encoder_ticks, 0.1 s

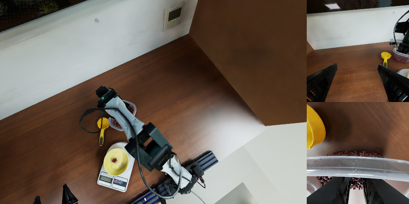R joints 15 134 109 -65 -2 -21, 435 -119 32, -1 3 -100, 60 -80 -3, 21. L joints -4 1 1 -6 2 6, 242 228 175, 99 -8 -11, -9 -99 -9, 96. Camera 229 -204 718, 26 -14 -95, -48 -88 0
2224,3569,3286,1305,2028,1807,21,2007,2054,2061,1977,2067,2121,96

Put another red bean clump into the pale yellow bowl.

2224,3569,3286,1305,2028,1807,20,2007,2054,2061,1977,2067,2121,96
